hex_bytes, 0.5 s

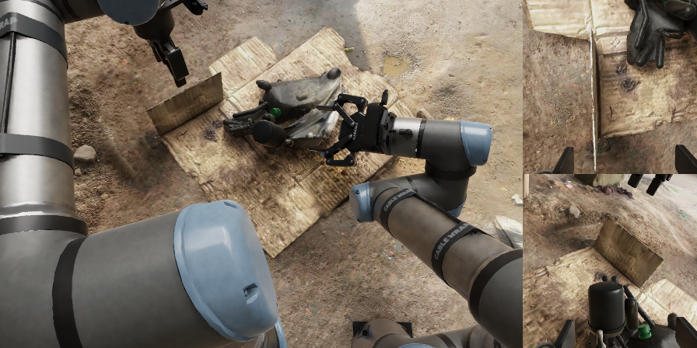R 110 682 300, -85 43 29, 18 -28 94, 88. L -195 629 407, 3 98 -20, 57 -18 -80, 88. Camera 924, -1 96 28, 100 1 0

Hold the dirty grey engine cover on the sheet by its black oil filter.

done
